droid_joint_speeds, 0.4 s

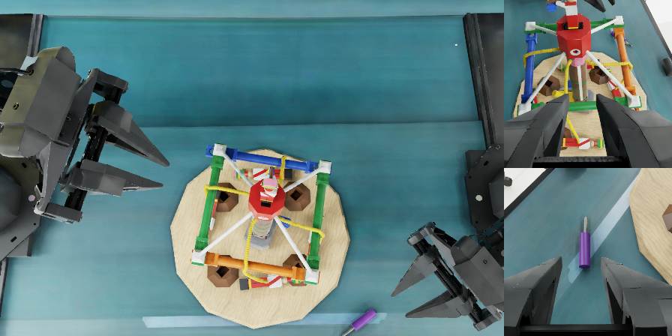R joints 34 -21 74 -7 -19 6, -168 -220 88, -47 67 -57, 82 57 0, 31. L joints 5 -34 36 -33 33 35, -30 112 316, -22 -84 -50, -97 24 3, 20. Camera -160 12 775, 28 -1 -96, 0 -100 1

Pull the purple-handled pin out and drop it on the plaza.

[0.00, 0.00, 0.00, 0.00, 0.00, 0.00, 0.55, 0.00, 0.00, 0.00, 0.00, 0.00, 0.00, 0.71]
